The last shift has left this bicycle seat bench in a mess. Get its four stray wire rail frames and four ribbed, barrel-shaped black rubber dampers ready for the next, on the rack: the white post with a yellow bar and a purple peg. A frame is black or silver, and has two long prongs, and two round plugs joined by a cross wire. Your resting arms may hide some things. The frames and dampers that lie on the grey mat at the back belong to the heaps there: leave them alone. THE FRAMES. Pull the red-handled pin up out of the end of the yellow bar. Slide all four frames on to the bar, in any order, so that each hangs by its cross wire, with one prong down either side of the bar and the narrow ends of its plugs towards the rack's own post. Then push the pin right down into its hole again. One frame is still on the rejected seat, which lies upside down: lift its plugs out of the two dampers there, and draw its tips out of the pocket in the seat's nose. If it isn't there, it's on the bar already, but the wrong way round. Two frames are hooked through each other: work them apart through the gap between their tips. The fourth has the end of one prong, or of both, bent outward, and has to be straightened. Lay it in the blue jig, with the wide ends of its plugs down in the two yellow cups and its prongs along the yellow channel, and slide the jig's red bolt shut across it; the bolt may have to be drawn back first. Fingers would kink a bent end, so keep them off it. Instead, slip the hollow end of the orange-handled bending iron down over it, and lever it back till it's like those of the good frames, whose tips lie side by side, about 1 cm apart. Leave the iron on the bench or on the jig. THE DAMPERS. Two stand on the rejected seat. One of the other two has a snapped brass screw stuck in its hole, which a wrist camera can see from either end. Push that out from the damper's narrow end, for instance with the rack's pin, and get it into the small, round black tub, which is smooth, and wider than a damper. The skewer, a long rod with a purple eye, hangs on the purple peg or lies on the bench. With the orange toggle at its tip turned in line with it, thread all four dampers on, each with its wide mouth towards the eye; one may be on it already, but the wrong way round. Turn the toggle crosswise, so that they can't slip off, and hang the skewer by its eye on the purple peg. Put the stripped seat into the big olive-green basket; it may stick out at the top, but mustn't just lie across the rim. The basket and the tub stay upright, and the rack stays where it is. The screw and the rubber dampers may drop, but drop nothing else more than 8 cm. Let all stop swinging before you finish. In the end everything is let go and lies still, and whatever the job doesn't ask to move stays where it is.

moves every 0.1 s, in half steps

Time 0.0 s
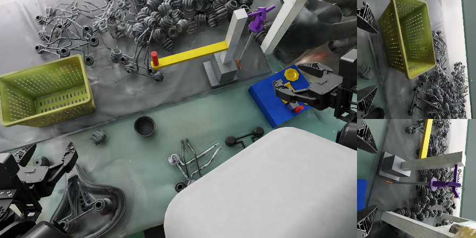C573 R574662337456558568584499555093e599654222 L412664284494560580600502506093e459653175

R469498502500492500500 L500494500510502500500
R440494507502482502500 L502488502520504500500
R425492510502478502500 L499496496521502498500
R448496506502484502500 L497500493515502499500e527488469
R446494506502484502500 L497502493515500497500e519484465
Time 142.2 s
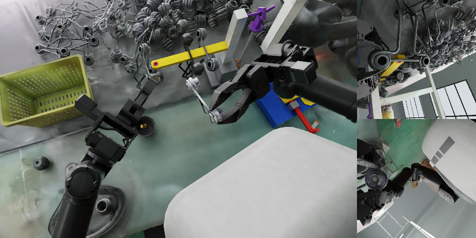C573 R519642293426499432452430553041e615626285 L480668333539532586543411514041e433649194

R527500446 L523502509
R527502458 L526500505
R525500458 L527504505
R529498445 L533504510
R527502456e533498466 L529502506
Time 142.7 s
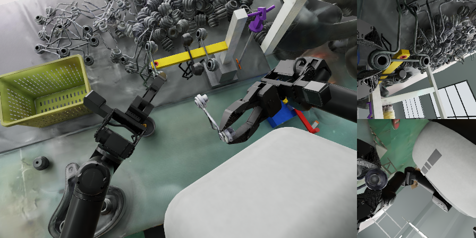C573 R526642280427499432452430553041e624624279 L486667335539532586542410514041e436651197

R511500484e512508480 L543502510
L560502518
L553500512
L551504512
L557506519
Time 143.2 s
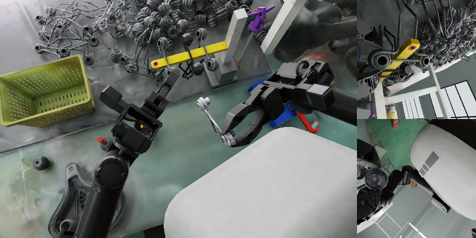C573 R527642279426499432452430553041e626624277 L497668339538532587543411514041e443654201

L560502514
L535508507
L514516503
L508512500
L506504499
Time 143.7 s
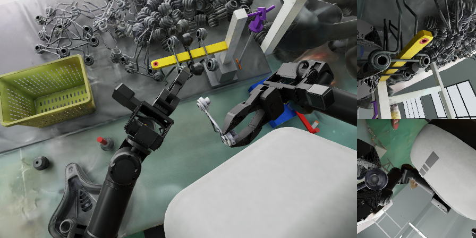C573 R527642279426499432452430553041e626624277 L503669340539532586542411514041e447655204

L504502499500500500517
L504502499500500500517
L504502499498500500515
L505506497498500500507
L504506499
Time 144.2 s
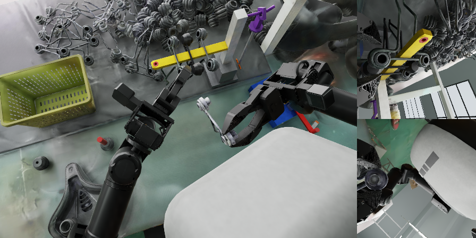C573 R527642279426499432452430553041e626624277 L503668340539532586542410514056e447655204

L504506499
L505508497
L503508496
L503508496
L503508496
L491498472
L480488445500502502500
L470484435
Re498510491 L470488433511508506511
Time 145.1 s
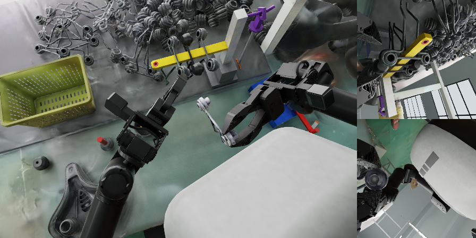C573 R527642279427499432452430553041e626624277 L500664331541530586543410511057e442653195

Re498510491 L473492431522516512511
L478506455512510511509
L483506462513510509500
L485496454524518511500
L481504443524518515500
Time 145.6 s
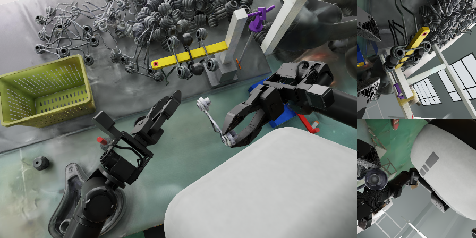C573 R527642279426499432452430553041e626626276 L495661318550516585551415486067e431646184

L487506442524518515500e472468454
L497504442524518515500e482472458
L499506443524518515500
L508502440524518513500
L512506441524518513500
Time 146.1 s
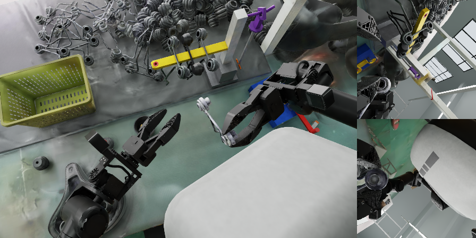C573 R526642279426499432452430553041e626626276 L496659303564502577556429456067e425638175

L518506440524518513500
L522508441524518515500
L530508443524520513500
L533508447522520512500e513502486
L541508459522518512500e520512494
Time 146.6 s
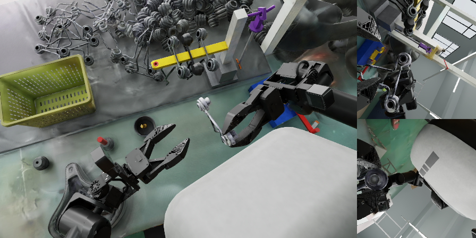C573 R526642279426499432452430553041e626626276 L503659289577494563553451431067e425636171

Re497508493 L538504475520514510500
Re498508491 L532504484515510507500
L528504491509508504500
L527504495507508504500
L523502498507506504500
